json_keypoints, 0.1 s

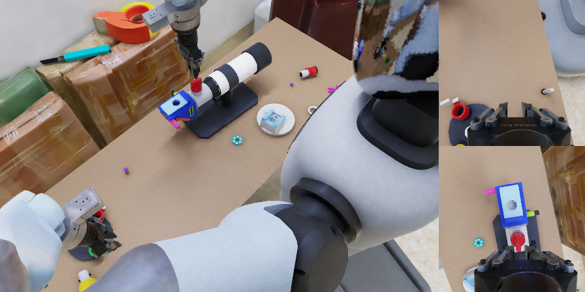R 499 -73 689, 0 -7 -100, 97 -26 1, 18. L 326 359 575, -4 -26 -96, -99 17 -1, 25. Camera -15 357 1415, 36 -37 -86, -72 -70 0
{"right": {"points": [499.4, -65.0, 808.5, 480.3, -68.4, 688.5, 517.5, -78.3, 689.1]}, "left": {"points": [330.5, 390.4, 690.8, 304.1, 362.9, 574.9, 348.4, 355.4, 575.2]}}

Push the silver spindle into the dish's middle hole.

{"right": {"points": [499.2, -64.8, 808.5, 479.9, -68.1, 688.5, 517.6, -78.1, 689.0]}, "left": {"points": [274.8, 396.4, 678.2, 247.0, 370.8, 562.3, 289.7, 362.1, 562.1]}}
